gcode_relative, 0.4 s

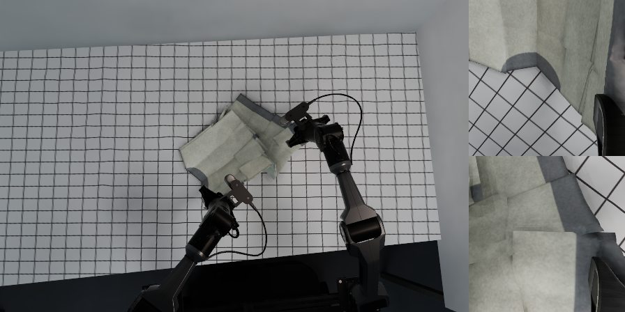R 511 -142 103, 28 20 -94, 53 -84 -2, 12. L 293 110 181, 25 2 -97, -76 -61 -20, 12. Camera 240 65 1461, 14 0 -99, -4 -100 0

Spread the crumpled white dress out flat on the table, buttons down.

T1 G91 G1 X0.0 Y-11.6 Z25.4 A1.9 B-4.0 C-7.5 S0.0
T2 G91 G1 X24.0 Y36.1 Z13.4 A2.9 B-5.0 C-6.9 S0.0
